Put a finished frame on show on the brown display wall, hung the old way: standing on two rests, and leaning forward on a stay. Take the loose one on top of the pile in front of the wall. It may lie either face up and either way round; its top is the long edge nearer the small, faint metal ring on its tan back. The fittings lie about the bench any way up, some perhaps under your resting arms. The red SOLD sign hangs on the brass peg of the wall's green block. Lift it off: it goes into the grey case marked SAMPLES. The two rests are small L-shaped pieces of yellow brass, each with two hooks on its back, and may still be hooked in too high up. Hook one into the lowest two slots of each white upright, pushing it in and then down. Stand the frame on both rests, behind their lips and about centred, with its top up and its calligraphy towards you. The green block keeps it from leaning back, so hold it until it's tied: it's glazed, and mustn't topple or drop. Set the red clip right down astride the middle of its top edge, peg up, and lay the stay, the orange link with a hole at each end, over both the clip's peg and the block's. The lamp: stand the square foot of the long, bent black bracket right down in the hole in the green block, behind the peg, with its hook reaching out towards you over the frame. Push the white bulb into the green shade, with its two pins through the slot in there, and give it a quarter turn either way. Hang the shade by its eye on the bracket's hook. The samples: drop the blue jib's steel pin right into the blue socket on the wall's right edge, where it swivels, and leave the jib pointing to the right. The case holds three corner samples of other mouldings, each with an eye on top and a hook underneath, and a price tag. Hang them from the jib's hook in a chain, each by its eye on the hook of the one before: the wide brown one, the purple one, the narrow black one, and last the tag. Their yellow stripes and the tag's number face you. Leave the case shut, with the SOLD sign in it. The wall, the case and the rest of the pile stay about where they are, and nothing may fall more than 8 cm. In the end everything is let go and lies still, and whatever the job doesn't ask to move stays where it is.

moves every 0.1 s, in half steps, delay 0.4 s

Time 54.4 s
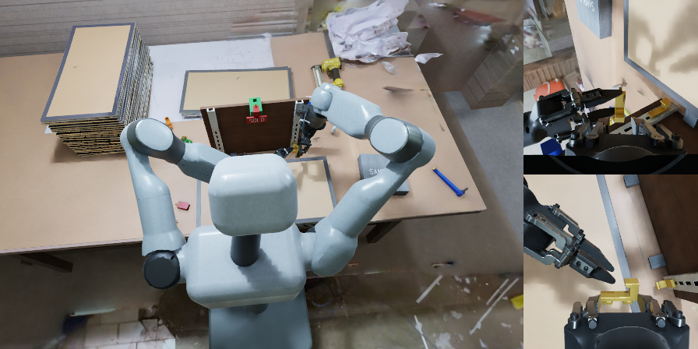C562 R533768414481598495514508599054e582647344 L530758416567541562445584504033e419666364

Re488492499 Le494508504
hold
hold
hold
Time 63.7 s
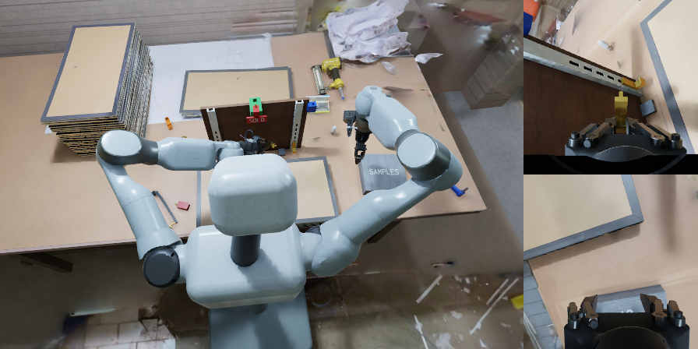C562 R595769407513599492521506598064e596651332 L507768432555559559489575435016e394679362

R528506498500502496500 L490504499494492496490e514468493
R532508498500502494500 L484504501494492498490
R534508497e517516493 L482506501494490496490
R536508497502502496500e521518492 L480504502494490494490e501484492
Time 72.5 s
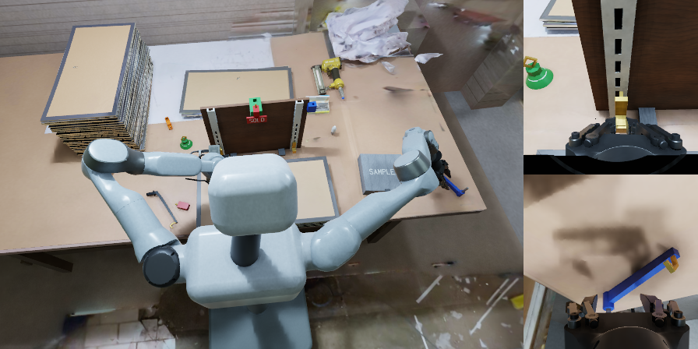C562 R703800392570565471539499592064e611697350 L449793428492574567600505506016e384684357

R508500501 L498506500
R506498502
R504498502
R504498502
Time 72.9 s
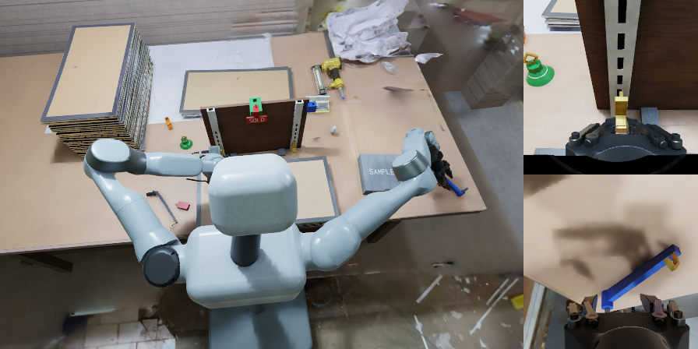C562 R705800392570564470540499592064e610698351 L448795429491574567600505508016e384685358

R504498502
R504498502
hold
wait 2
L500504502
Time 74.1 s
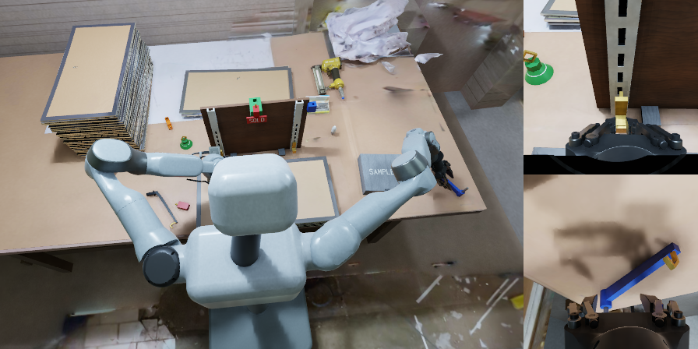C562 R706800392571564470540499592064e610699351 L448797429491574567600505508016e385686358

L499500508
L499498510
L499500510
L499500512
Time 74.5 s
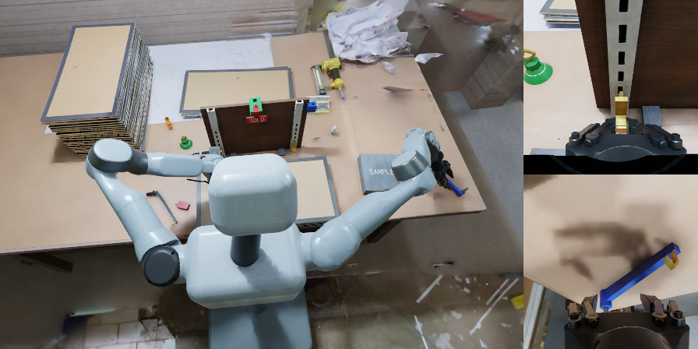C562 R706800392571564470540499592064e610699351 L448798430491574567600505508016e385687359

L499498510
L499498510
L501498512
L501498508
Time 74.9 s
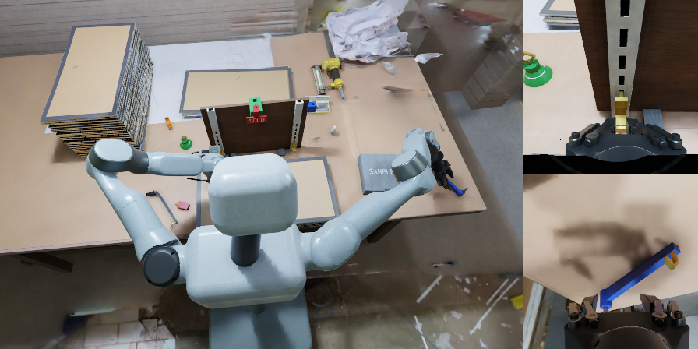C562 R706800392571564470540499592064e610699351 L447798431491574567600505508016e385687359

L502498504
hold
hold
hold
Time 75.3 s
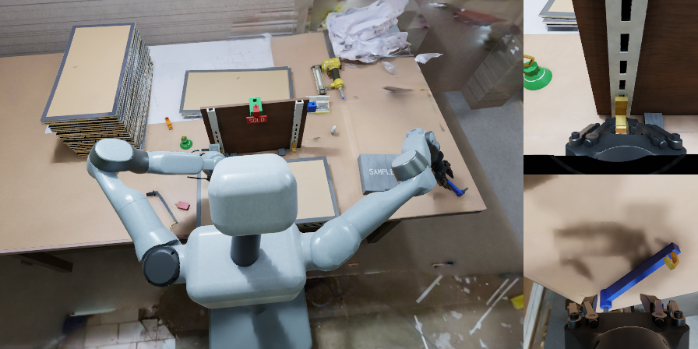C562 R706800392571564470540499592064e610699351 L447798433491574567600505508016e385687359

hold
L500502502
L500506502
L500508502
L500510502
L500506502
L500504502
L500504502
L500506502
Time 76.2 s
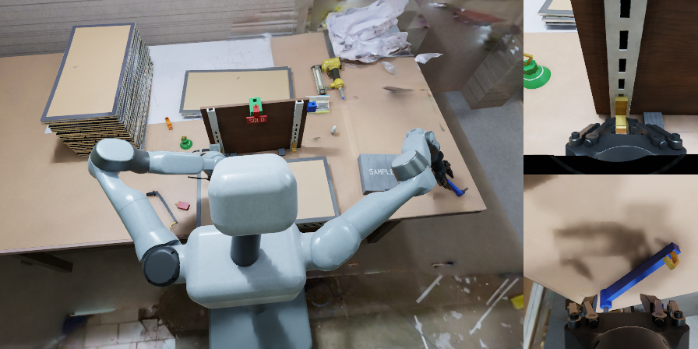C562 R706800392571564470540499592064e610699351 L447799433491574566600505509016e386688360

L500506502
L500504502
L500500500
hold
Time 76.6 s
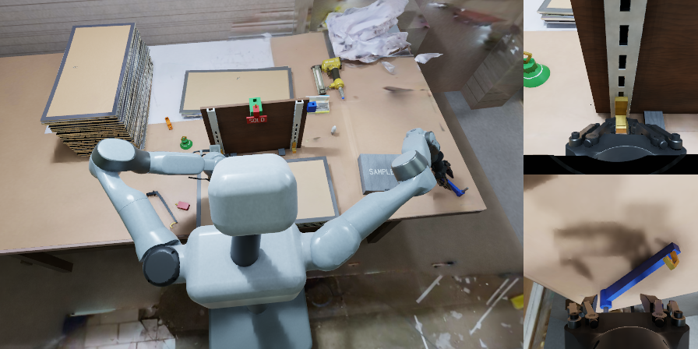C562 R706800392571564470540499592064e610699351 L447800433491574566600505509016e386689360

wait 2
R504504498498502498495
R508510495498502498495
R508512497
R508510499
R506508500
R504508500
R504506500
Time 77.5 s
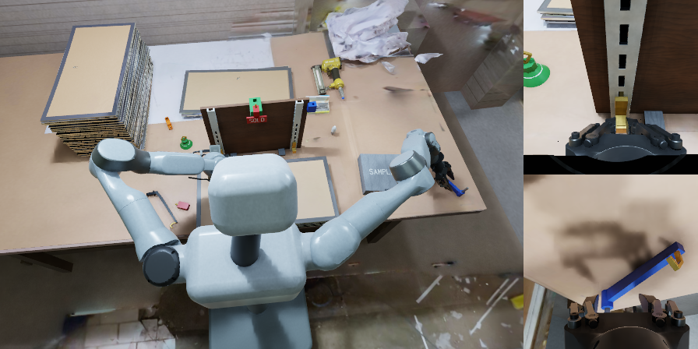C562 R707802391571563469541499591060e610701352 L447800433491574566600505509016e386689360

R504506500
R504506500
R506506500
R506506500
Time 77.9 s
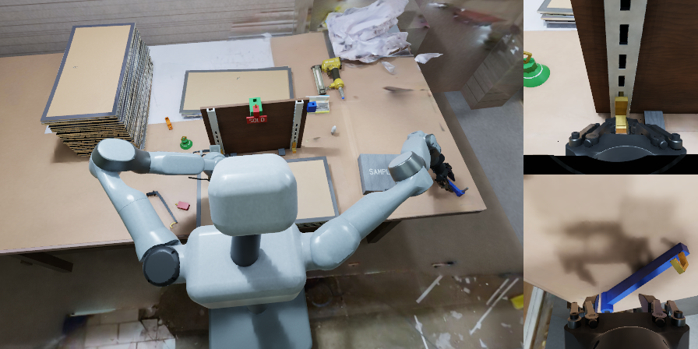C562 R709803390571563469540499591060e610702352 L447800433491574566600505509016e386689360

R506506500
R504506500
R504506500
R504506500
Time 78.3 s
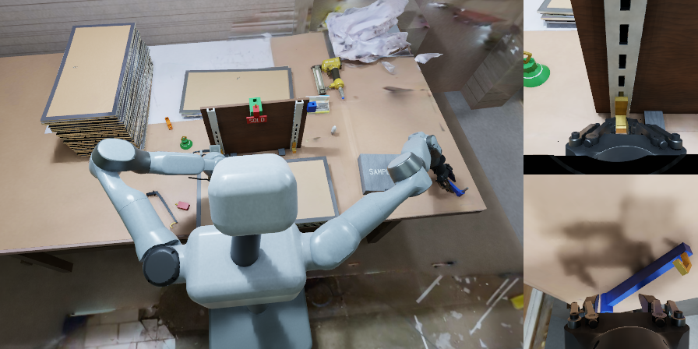C562 R710804390571563469540499591060e610704352 L447800433491574566600505509016e386689360

R506506500
R504506500
hold
hold
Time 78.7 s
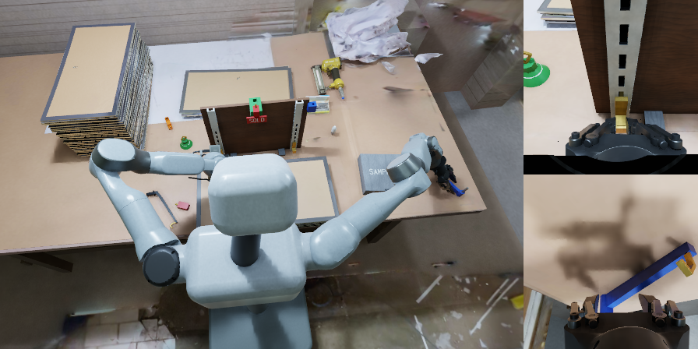C562 R711806389571563469540499591060e610705353 L447800433491574566600505509016e386689360

hold
hold
R500500502500500500460
R500500502500500500460
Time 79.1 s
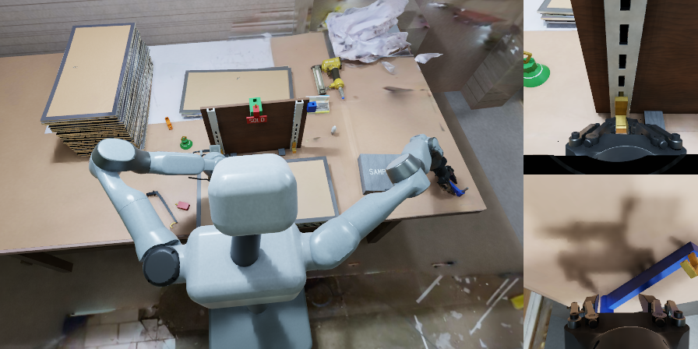C562 R712806389571563469541499591060e610706353 L447800433491574566600505509016e386689360

R498500502498500500460
R498502500498500500470
R500500500500500500482
R500500498500500500488
R500500498500500500488
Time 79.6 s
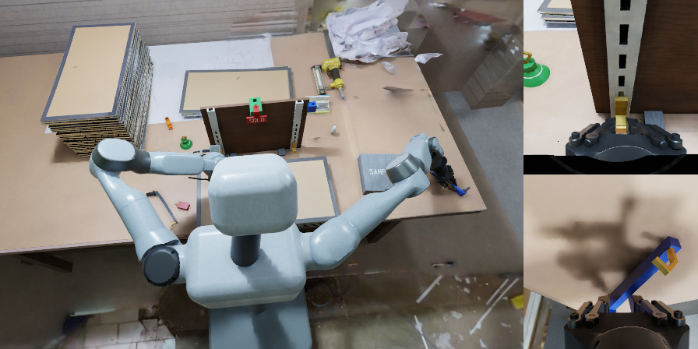C562 R712806389571563469541499591024e609706353 L447800433491574566600505509016e386689360

R502500498500500500488
hold
hold
hold
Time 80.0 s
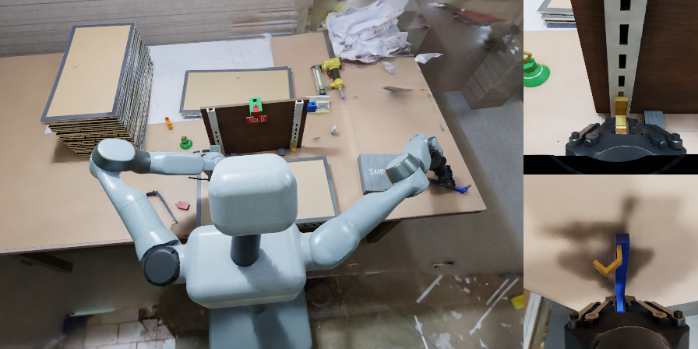C562 R712806389571563469540500591012e609706353 L447800433491574566600505509016e386689360

hold
R498488500 L500500500500500500514
R496476502 L500500500500500500512
R494470504502500502490 L500500500500500500510
R494468504
R496468504
R496468506502502502490
R494470506
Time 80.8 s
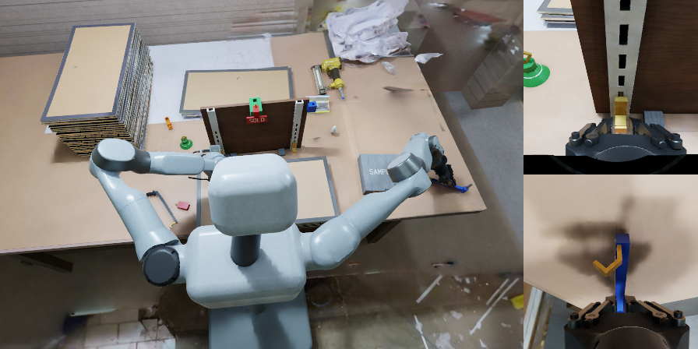C562 R711804389571563469540500592012e610704352 L447800433491574566600504509026e386689360

R496474504
R489478509504500504490
R483480511506500506490
R481480515506500506490
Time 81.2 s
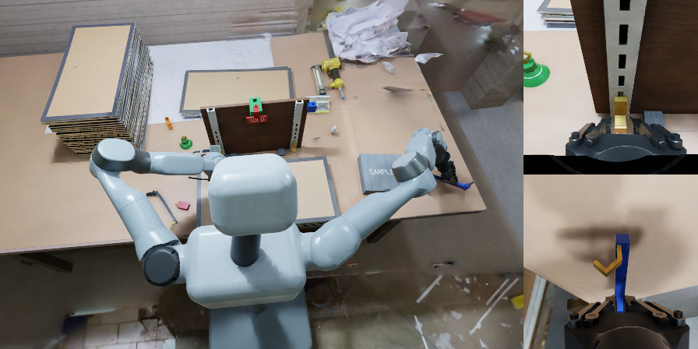C562 R710798390570564469541500591012e611699350 L447800433491574566600504509027e386689360

R481480515506500506490
R481480515506500506490
R481480513506502506490
R481480515506502506490
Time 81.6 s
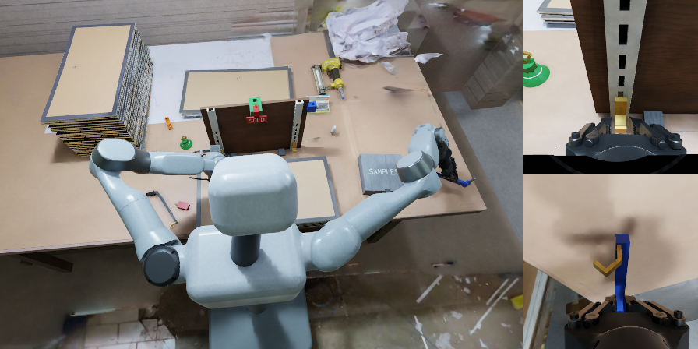C562 R708794392568567471541498591012e612696348 L447800433491574566600504509027e386689360

R483482515506500506490
R456464529513500513490 L502472476
R431444545520500523490 L504444452
R445450544519498519490 L507454463500504498500
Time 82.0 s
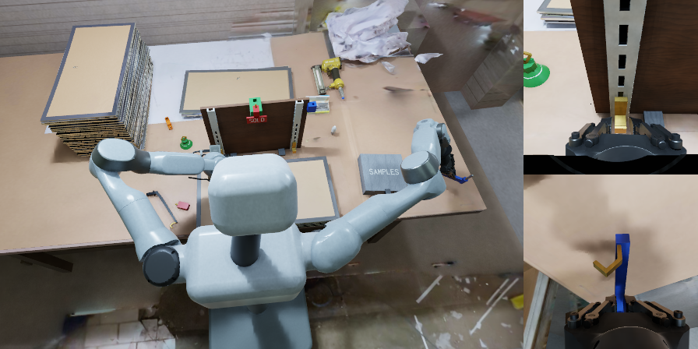C562 R704791395565571474541496591012e613692345 L447800433491574566600504509027e386688360

R468468527513500511490 L505482484
R477482512507500508490 L497494492500504500500
R479482514507500508490 L497494492
R477482514507500508490 L498494494500504500500
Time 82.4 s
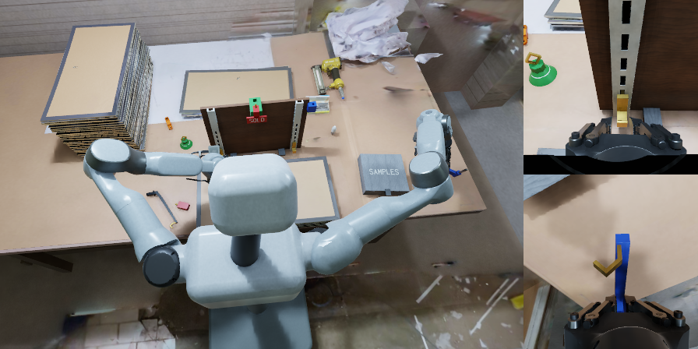C562 R694784401557580481542492591012e614687340 L447794428491574566600505509027e384685357

R477482516507500508490e497480492 L498494494500506500500
R475482516507500508490e496478494 L496494494
R485478513506498504490 L498496494500504500500
R483480515506498506490 L498498494
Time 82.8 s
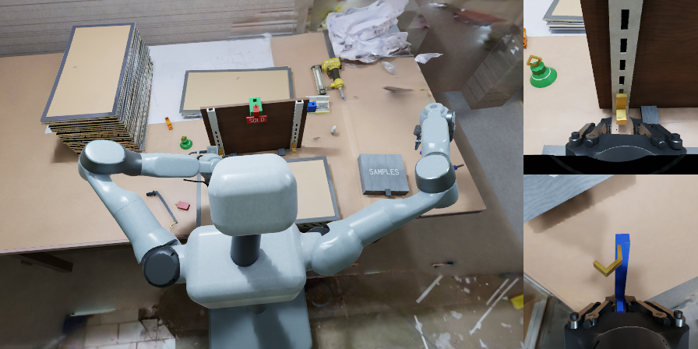C562 R689780404552584485542490590012e616684336 L447792426493574567600505506027e382683355

R479482514507500508490 L496498496500504500500
R477480514507500508490 L498498496500506498500
R475480516509498509490 L496498496500506498500
R475480516509498509490 L494498496
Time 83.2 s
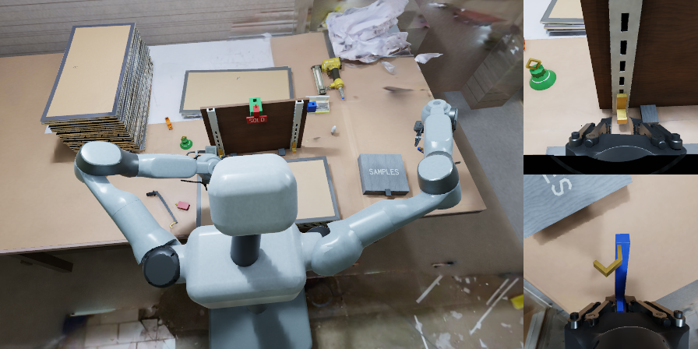C562 R685777407548587489542488590012e616682334 L447791426495574567600505503027e380682353

R475482516509500509490e497484492 L496496496498504500500
R475482516509500507490e496482494 L498498496498506500500
R489480511 L496498498
R485482511504498506490 L496500496500504500500
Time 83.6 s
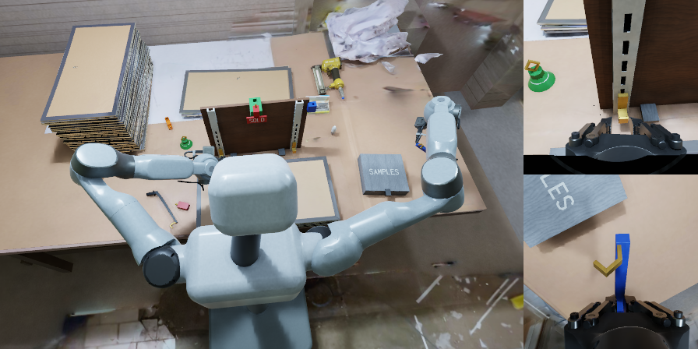C562 R680774409543590494542486590012e616680331 L446790425498574567600504499027e378682351

R479482514507498508490 L498498494
R479480516509500507490 L496498494500504500500
R475480514509498509490 L498498494500506500500
R475480514509498509490 L496498494500506500500
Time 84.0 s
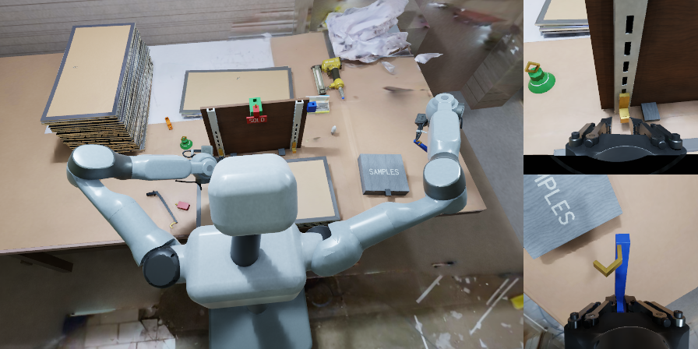C562 R676772411538593498543485589012e616678330 L446790425500575567600504496027e377681350

R475482514509500509490 L496498494500506500500
R475482514507500510490e498490494 L496498494
R477482514507498510490e498490494 L496498494500504500500
R483478511506498506490 L498498494500506500500
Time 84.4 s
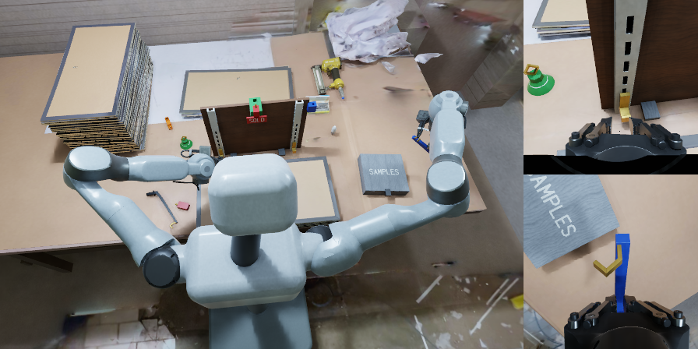C562 R672769414533595503542483589012e617678327 L445789425502574567600504493027e375681348

R481478513509498507490 L496498494500506500500
R475482512507498510490 L496498494500506500500
R475482512507500510490 L495498492498506500500
R475480514509498509490 L495498492498506498500
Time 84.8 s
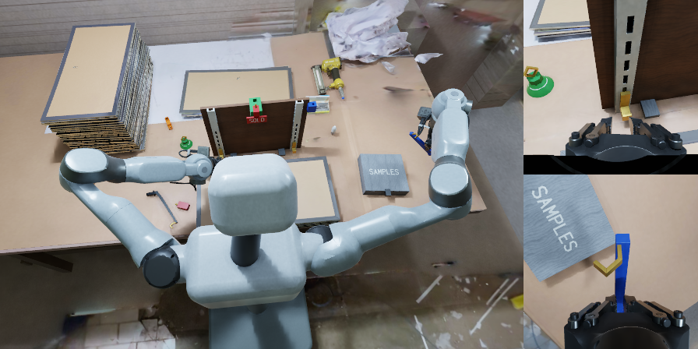C562 R666766416526596508543481588012e617677325 L444789424504574567599504489027e373680346

R479484512507498508490 L496498496
R479484510507498510490 L496500494500504500500
R475482512507498510490 L497498492500506500500
R475482514509498509490e499492490 L495498492500506500500
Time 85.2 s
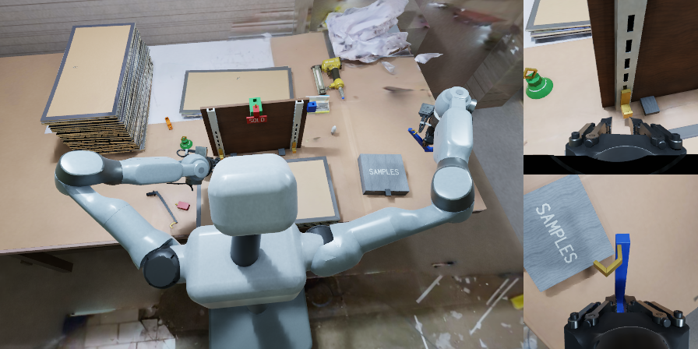C562 R662763419520597513543480588012e618678323 L444788423507575566599504485027e371680343

R475482514509498509490e499492490 L495498492
R481480509507500510490 L497498492500506500500
R477480510507498510490 L497498492500506500500
R485486507506498506490 L496500494
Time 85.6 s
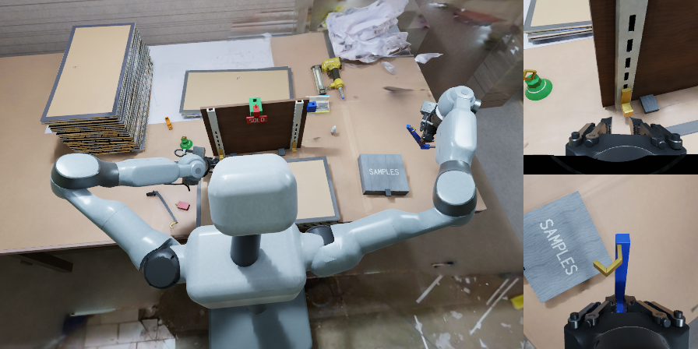C562 R657761421513598518543478588012e619678321 L443788422510575566598504482027e370680341

R481486509507498508490 L497500492500504500500
R479484510507498510490 L497498492500506500500
R477482512507498510490 L495498492500506500500
R475480512509498509490 L495498492500506500500
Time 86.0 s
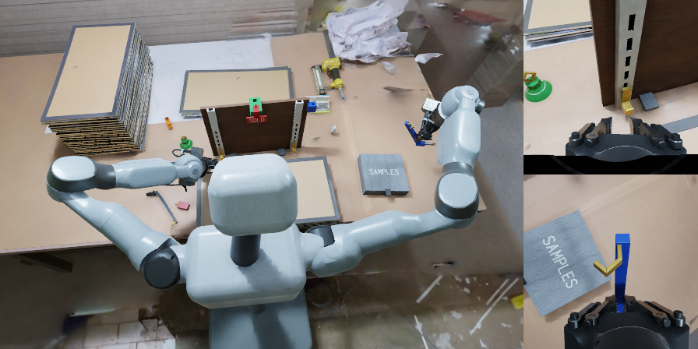C562 R652758423506597523544477587012e619678319 L442787421512574566598504478027e368679339

R475480512509498511490 L495500490498506500500
R473482510507498512490e500496494 L497498490498506500500
R486486507504500506490e496490498 L498498494
R490486505504500504490 L498500494500504498500
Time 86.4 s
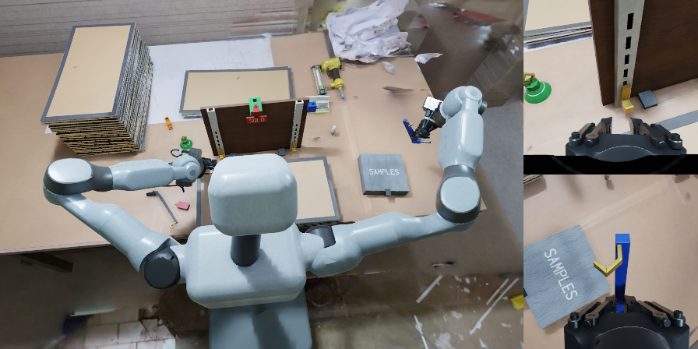C562 R648755425500596527544476587012e620680317 L441787420514574565597504475027e366679337

R481484509507498510490 L497500492500506498500
R475484510507498512490 L493500490500506500500
R475482510507498512490 L495498490
R473480510509498511490 L495498490500506500500
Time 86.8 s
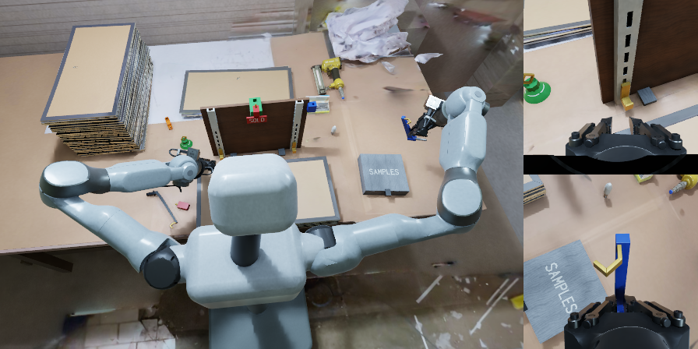C562 R643753427493595531544475586012e621680316 L441786419516575564596504471027e365679334

R479482508507498510490 L499498490500506500500
R477484508507498512490 L495500490500504500500
R477482510509498511490 L497498490500506500500
R475482510509496511490e502502494 L495498490500506500500
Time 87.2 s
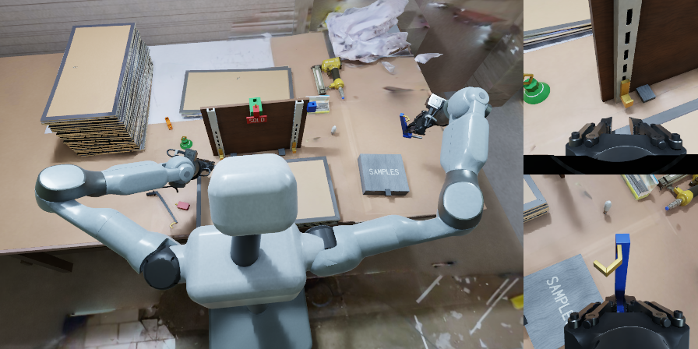C562 R638750428486593535545474586012e622682315 L440786418519575564594504467027e363679331

R473482510507496512490e500500496 L495498490500506500500
R481484507507498510490 L495500488498506500500
R481484507507498510490 L497500490500506500500
R477484508507498512490 L497498492500506500500
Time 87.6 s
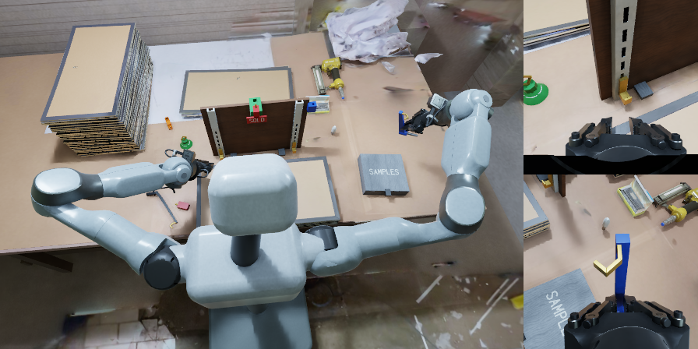C562 R633747430478589540545473585012e623685313 L439786417522574563593504463027e361680329

R475482508507498512490 L497500488498506498500
R473482508507498514490 L495498490500506500500
R471482508507496514490 L493500490500506500500
R473482508507496514490e502506496 L497500488500506500500
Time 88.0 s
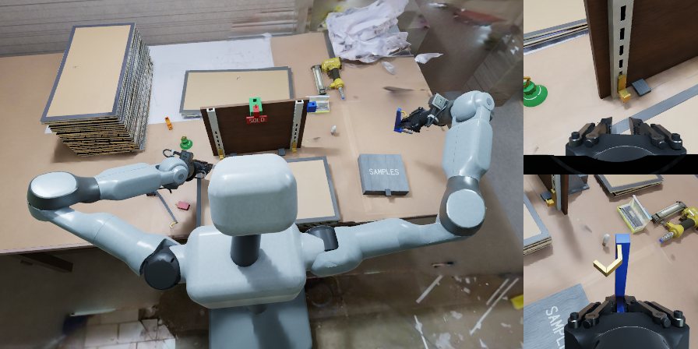C562 R628745432471585543546473585012e623686312 L439785415524575562591504459027e360680326

R484486505507498508490 L495500492
R488490505505500508490 L497498490500506500500
R476486506507498512490 L497498488500508500500
R474484506507498514490 L495500488500506498500
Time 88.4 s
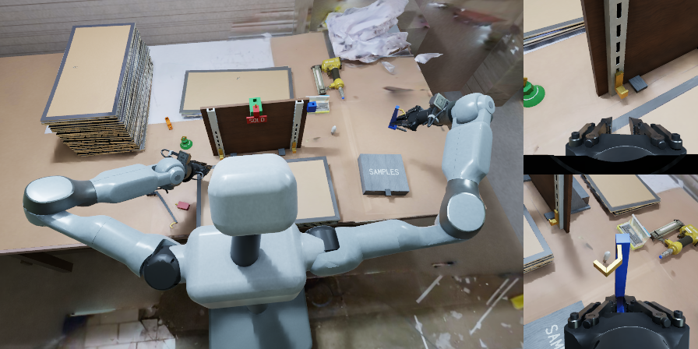C562 R622741434462580546546473585012e624689312 L438785413527575561589504455027e358680323

R472484506507498514490 L497500486500506498500
R473484508507496514490 L495500486498506500500
R480486506505498510490 L497500492
R484490503505500508490 L498498494500504500500
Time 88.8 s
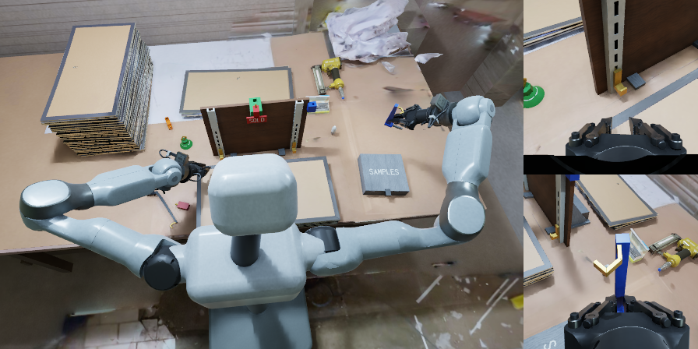C562 R618739435456575549547473584012e625692311 L437785412530575560587504451027e357681320

R478486506507498512490 L495500490500506500500
R473484508509496513490e502514498 L493500488500506500500
R475484508507496514490 L495500488500506500500e499488488
R476486506507498514490 L497498488500508500500e501486490
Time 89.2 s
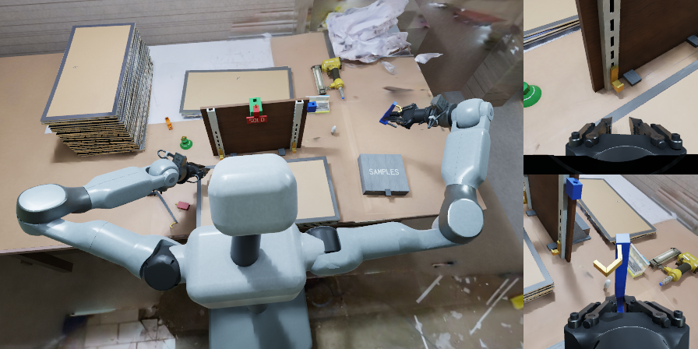C562 R614737436449569551548474583012e626695311 L437784410532575558585504448027e356681317

R476486506507498514490 L495500486500508500500
R470484504507496515490 L493500486500506500500
R472484504507498515490 L495500486500506500500
R472482506507498515490 L497500486500508500500e501488490
